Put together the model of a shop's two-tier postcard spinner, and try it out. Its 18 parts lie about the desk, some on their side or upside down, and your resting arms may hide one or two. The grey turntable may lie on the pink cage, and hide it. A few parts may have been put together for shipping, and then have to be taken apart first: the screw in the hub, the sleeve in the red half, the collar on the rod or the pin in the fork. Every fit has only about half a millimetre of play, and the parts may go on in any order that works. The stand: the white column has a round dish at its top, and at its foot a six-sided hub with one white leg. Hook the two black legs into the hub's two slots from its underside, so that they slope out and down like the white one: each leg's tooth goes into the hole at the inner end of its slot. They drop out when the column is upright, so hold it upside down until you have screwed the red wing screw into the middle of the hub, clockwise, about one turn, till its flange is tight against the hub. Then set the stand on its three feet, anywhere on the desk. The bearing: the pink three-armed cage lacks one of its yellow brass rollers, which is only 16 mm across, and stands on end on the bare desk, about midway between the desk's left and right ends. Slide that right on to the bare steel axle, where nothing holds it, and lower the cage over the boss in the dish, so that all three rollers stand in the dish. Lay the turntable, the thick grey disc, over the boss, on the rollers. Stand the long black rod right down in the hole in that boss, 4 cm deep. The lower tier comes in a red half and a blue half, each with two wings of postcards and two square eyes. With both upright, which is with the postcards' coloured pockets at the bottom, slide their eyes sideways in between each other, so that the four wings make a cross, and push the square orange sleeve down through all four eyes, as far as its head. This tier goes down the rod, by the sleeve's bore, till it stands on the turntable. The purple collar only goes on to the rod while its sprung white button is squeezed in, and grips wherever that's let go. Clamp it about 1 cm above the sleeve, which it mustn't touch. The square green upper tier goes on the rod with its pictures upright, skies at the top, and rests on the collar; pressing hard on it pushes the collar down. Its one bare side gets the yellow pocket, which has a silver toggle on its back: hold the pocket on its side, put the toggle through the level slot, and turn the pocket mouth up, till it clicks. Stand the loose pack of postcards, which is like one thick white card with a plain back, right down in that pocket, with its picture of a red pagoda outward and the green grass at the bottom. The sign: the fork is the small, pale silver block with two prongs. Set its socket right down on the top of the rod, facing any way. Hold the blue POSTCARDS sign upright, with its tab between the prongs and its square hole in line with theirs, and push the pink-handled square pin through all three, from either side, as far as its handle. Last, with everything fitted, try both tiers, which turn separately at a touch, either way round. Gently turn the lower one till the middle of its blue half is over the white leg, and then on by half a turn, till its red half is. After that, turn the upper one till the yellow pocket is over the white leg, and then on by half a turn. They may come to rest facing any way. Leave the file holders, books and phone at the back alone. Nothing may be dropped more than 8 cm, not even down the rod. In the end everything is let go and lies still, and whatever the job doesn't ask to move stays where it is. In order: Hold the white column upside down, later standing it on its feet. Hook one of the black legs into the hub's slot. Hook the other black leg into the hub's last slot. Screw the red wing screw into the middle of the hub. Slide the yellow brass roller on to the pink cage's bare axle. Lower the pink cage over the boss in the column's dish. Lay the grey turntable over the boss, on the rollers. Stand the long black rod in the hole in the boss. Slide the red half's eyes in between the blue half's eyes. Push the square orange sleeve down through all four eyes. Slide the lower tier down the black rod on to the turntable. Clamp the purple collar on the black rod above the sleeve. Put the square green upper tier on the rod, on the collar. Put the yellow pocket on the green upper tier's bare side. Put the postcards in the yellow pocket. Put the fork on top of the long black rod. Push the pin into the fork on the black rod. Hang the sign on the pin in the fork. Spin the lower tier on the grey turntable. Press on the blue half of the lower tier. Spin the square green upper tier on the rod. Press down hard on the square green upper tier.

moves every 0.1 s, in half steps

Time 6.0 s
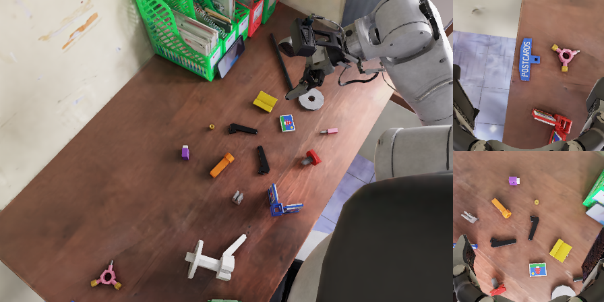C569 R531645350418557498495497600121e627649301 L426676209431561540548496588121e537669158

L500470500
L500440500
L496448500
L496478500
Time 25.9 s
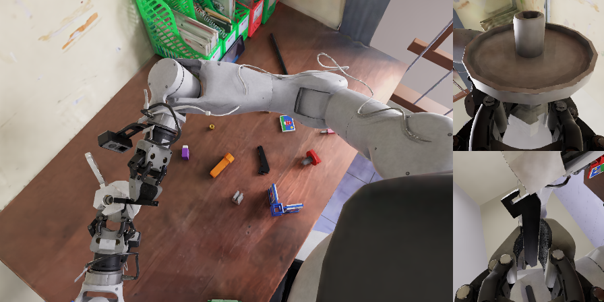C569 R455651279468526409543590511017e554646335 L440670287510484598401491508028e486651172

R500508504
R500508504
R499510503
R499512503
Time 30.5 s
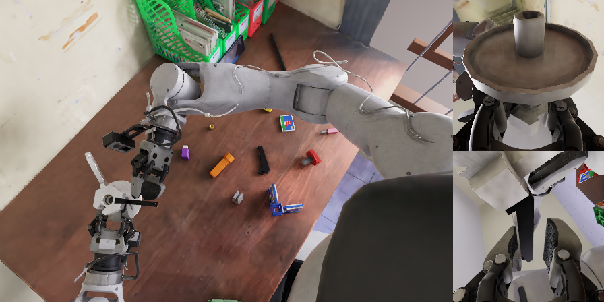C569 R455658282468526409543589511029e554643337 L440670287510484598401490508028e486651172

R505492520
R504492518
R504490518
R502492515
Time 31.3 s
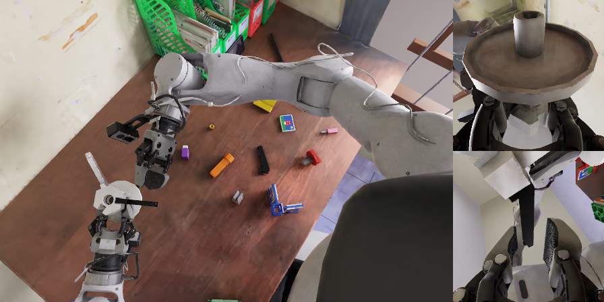C569 R457657287468526409543590510029e556640340 L440670287510484598401490508028e486651172

R502496511
R502494511
R504494510
R502494511
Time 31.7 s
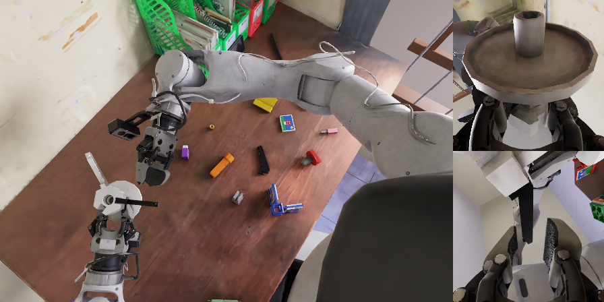C569 R457657289468526409544589511029e557639341 L440670287510484598401490508028e486651172

R502494511
R502494511
R504492510e502484511
R504492510e502482511
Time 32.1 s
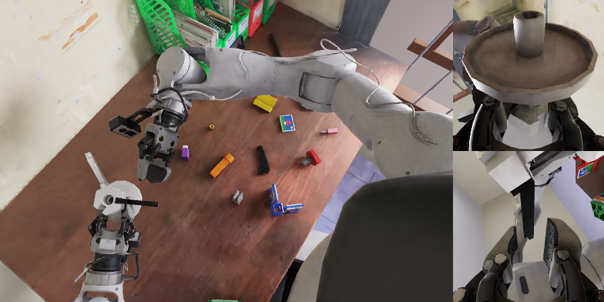C569 R458656291468526409543590510029e557638342 L440670287510484598401490508028e486651172

R502496511
R500496507
R500496504
R501496502
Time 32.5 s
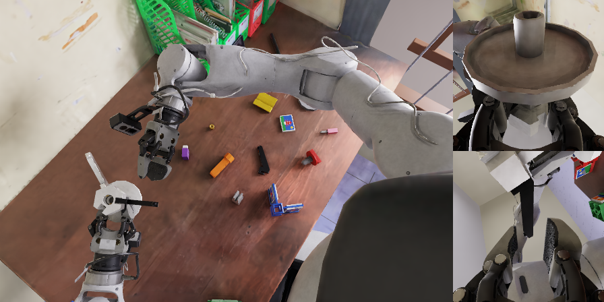C569 R458656292468526409543589510029e557637343 L440670287510484598401490508028e486651172

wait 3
R500494500e498496501
R502488496506498501500e500486507
R506482491511496503500e502470515
R513474490517494501500e506454525
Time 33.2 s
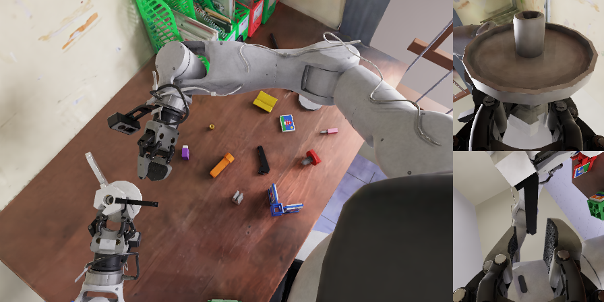C569 R459653290469530410543589515029e558633345 L440670287510484598401490508028e486651172

R521474492522496501500e513440529
R527474495523498500500e522432531
R539482499524498497500e532426530
R549486503525502494500e543426528
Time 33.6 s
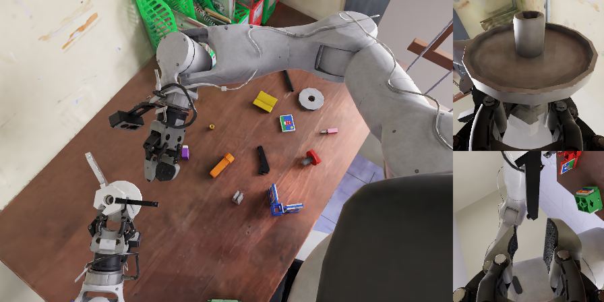C569 R465649289471544415544585529029e563620350 L440670287510484598401490508028e486651172

R556492508523506491500e554428523
R564496508517508490500e563434518
R567502510514512489500e570444511
R570504506510514489500e574456506
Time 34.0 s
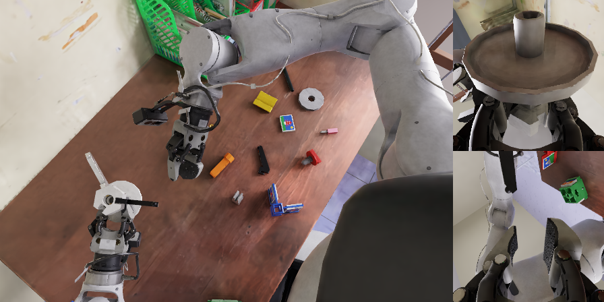C569 R478649290470555422552578535029e574608353 L440670287510484598401490508028e486651172

R568504500504514491500e574468499
R563504492498514489500e570480495
R557500486496512490500e563492492
R550498481496510493500e556500492
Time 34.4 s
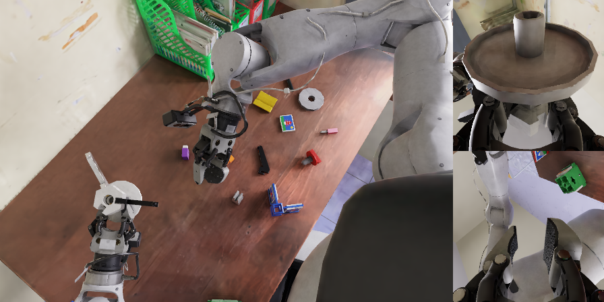C569 R490650288467557425561574529029e587604353 L440670287510484598401490508028e486651172

R540498480494508494500e546502491
R529498482492506495500e532504492
R516498488496504498500e520502495
R507500496e510500496
